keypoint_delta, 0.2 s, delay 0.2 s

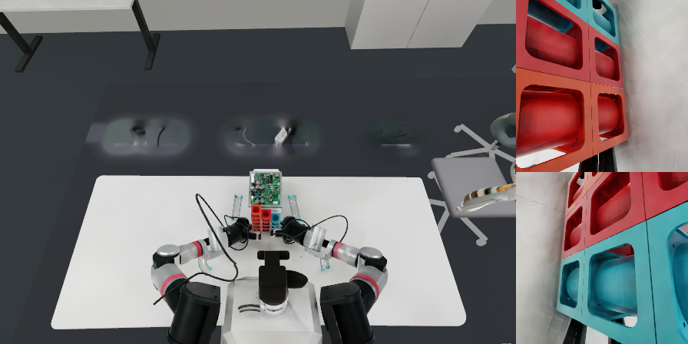R 95 1396 519, -54 65 53, 3 -61 79, 16. L -69 1399 515, 56 65 51, -7 65 -76, 0. Camera 1425, -2 86 51, 100 2 0

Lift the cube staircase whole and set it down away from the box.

R493499500497495502497500495 L508499499503498499503498499
